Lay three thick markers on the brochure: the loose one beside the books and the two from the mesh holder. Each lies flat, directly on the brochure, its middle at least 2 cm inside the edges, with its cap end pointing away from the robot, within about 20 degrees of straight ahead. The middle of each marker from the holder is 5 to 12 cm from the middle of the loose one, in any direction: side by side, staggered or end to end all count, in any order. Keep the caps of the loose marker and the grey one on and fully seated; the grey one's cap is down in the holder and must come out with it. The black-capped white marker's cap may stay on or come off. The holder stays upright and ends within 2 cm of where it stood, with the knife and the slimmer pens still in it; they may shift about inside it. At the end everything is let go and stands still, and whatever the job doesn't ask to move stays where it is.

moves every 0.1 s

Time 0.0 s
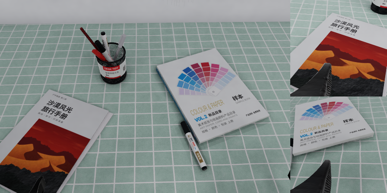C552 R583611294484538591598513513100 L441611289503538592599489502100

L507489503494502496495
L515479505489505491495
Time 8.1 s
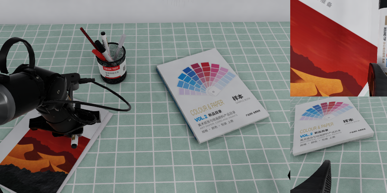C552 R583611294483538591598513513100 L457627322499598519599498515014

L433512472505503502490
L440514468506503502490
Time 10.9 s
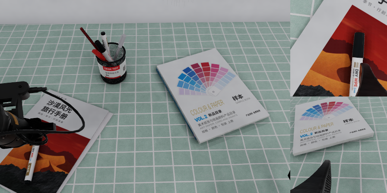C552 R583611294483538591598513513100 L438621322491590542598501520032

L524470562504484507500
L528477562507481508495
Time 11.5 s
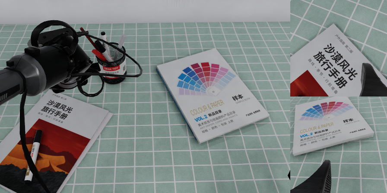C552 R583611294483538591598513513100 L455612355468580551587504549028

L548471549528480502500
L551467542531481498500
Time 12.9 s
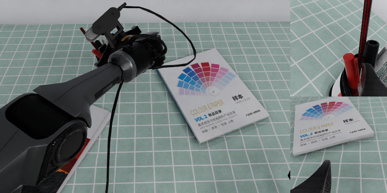C552 R583611294483538591598513513100 L475608381447552567563471572028

L498493498
L498494498
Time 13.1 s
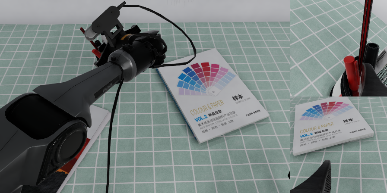C552 R583611294483538591598513513100 L474607381446552567563472572028

L499496499
L500497499
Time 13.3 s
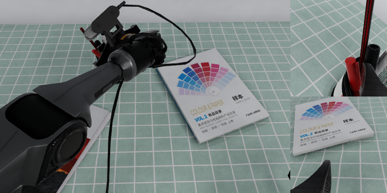C552 R583611294483538591598513513100 L474607381446551566563472573028

L500498500
L500499500
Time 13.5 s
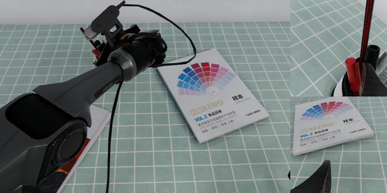C552 R583611294483538591598513513100 L474607381446551566563472573028

hold
L498507504500501500493
L495515509500501500493
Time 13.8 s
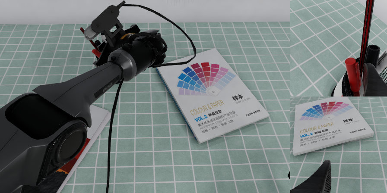C552 R583611294483538591598513513100 L474607381446551566563472573023

L492518514
L489520517
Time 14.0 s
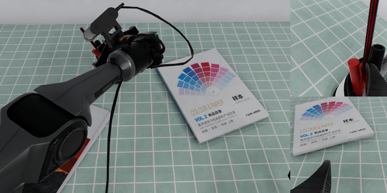C552 R583611294483538591598513513100 L472610383446552566563473573021

L489516517
L492510515
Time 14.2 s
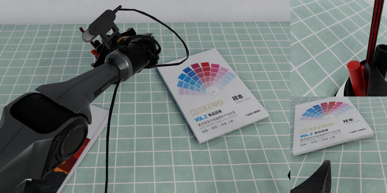C552 R583611294483538591598513513100 L471612385446552566563473573021

L494507510
L495506507
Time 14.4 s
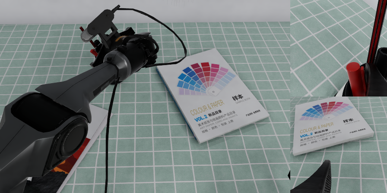C552 R583611294483538591598513513100 L470613386446552566563472573021

L496505505500500501479
L497504504500500501479
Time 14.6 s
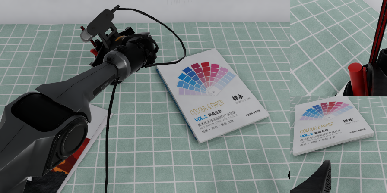C552 R583611294483538591598513513100 L470613387447552566563472573016

L497504503500500501485
L497504503500500501485
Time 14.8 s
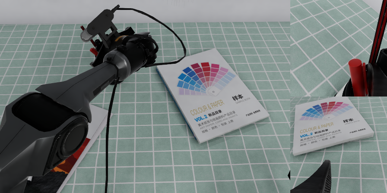C552 R583611294483538591598513513100 L470613387447552567563472573016

L497504503500500501485
L497503502
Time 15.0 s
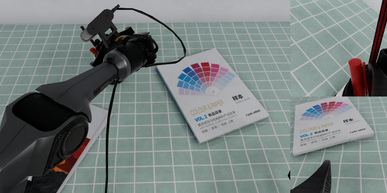C552 R583611294483538591598513513100 L470613387446552567563472573016

L497502502
L498500501
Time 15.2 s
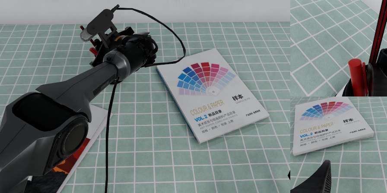C552 R583611294483538591598513513100 L470613387446552567563472573016

L498498501
L496493501
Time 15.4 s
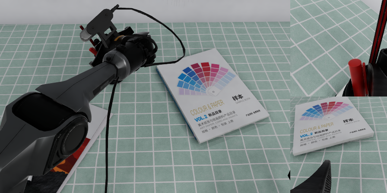C552 R583611294483538591598513513100 L470613387446552567563472573016

L495487501
L492476501
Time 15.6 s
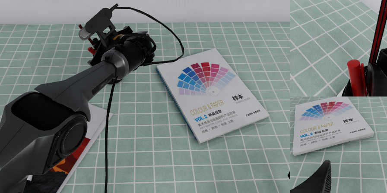C552 R583611294483538591598513513100 L469613388446551566563473573016

L490466501501501499490
L488456500502504499490
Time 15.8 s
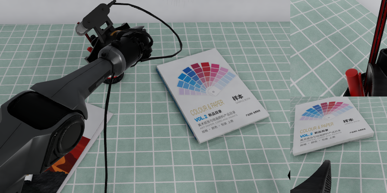C552 R583611294483538591598513513100 L467609388446552566564474572016

L486448500504507498490
L488449501506512498490
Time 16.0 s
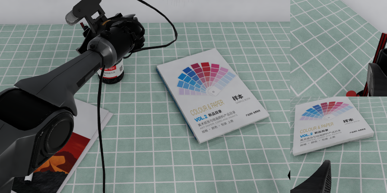C552 R583611294483538591598513513100 L463601388448551569566473570016

L491453502507517498490
L495462502506517498490
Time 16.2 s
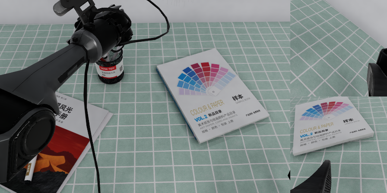C552 R583611294483538591598513513100 L461595389455550574571470564016

L498466502506515498490
L501476501505510499490
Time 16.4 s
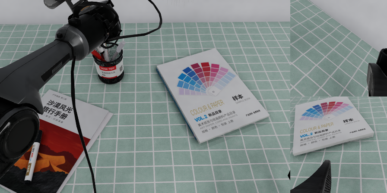C552 R583611294483538591598513513100 L460591389460548578575468558016

L504484500503506499490
L505489499502503499490
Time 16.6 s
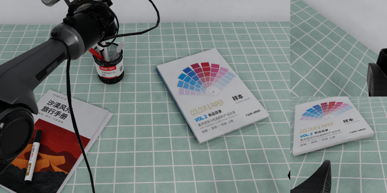C552 R583611294483538591598513513100 L460590389462547579576468556016

L504490498
L504490498
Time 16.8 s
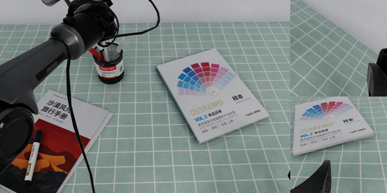C552 R583611294483538591598513513100 L460590389462547579577468556016

L504491498
L504492498
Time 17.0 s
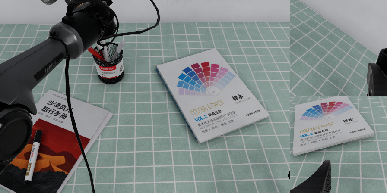C552 R583611294483538591598513513100 L460589389463547580577467555016

L503495499
L502498499
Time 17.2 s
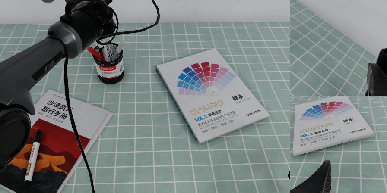C552 R583611294483538591598513513100 L460588389463546581577466555016

hold
hold
